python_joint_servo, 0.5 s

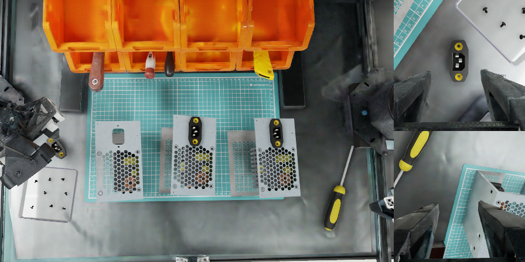R joints 65 -34 38 -16 70 -37, -193 -319 232, -15 34 -93, -25 90 37, 39. L joints -14 -33 63 -9 49 42, -68 297 93, -17 -15 -97, -62 78 -1, 47. Camera -161 1 806, 16 -2 -99, -2 -100 2
right.servo_j([1.142, -0.598, 0.667, -0.283, 1.221, -0.642])
right.gripper.move(0.039)
left.servo_j([-0.251, -0.583, 1.107, -0.150, 0.861, 0.734])
left.gripper.move(0.047)

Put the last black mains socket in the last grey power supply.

right.gripper.move(0.040)
left.servo_j([-0.196, -0.554, 1.172, -0.176, 0.791, 0.811])
left.gripper.move(0.046)
